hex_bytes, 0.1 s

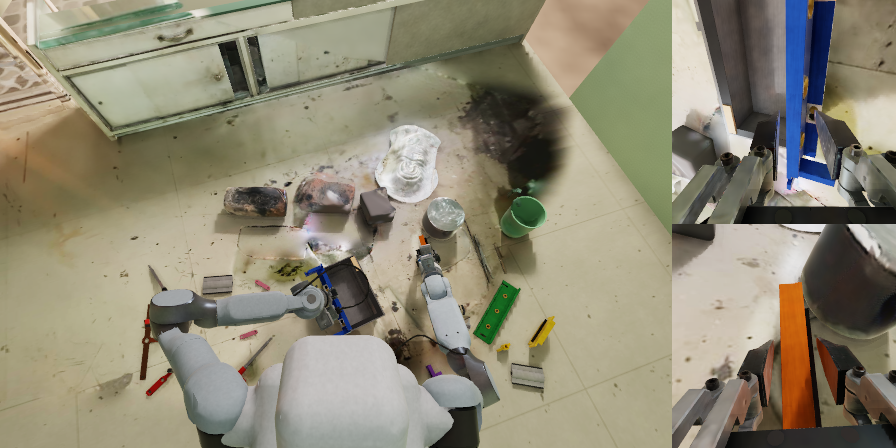R 394 1443 530, 11 66 74, 93 -34 17, 36. L 8 1332 306, 24 93 28, -85 34 -39, 28. Camera 1509, 2 91 41, 100 -2 0

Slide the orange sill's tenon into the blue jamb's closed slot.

808803802800800800EF87FD8067FD800800800B71
